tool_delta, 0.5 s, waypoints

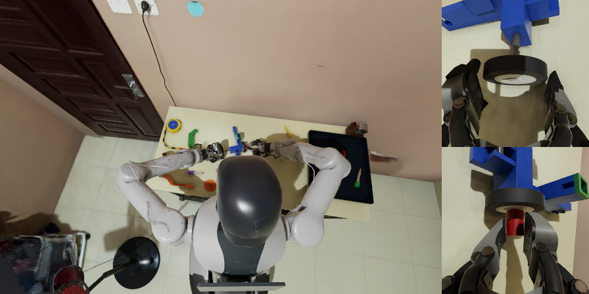R 162 1184 434, -86 47 23, -16 -65 75, 20. L -9 1187 399, 80 50 33, 24 25 -94, 69. Camera 1227, -1 94 34, 100 1 0

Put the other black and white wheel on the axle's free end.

R500500500500500500480 L511500512500499500459
